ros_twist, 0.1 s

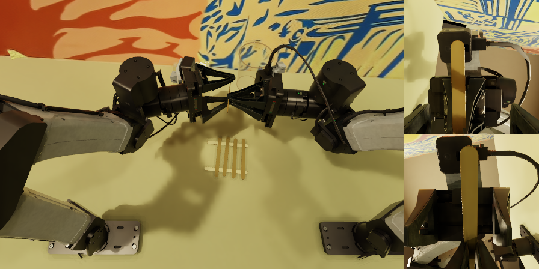R 266 1 181, 13 99 -4, -20 -1 -98, 8. L 282 16 186, 24 -97 -4, 19 1 98, 64. Camera -13 70 587, 43 0 -90, 0 -100 1

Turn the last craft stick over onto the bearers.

right_twist: {linear: {x: -0.006, y: 0.002, z: 0.001}, angular: {x: 0.00, y: 0.00, z: 0.00}}
right_gripper: {position: 0.004}
left_twist: {linear: {x: -0.007, y: -0.008, z: 0.003}, angular: {x: 0.04, y: -0.01, z: 0.00}}
left_gripper: {position: 0.063}
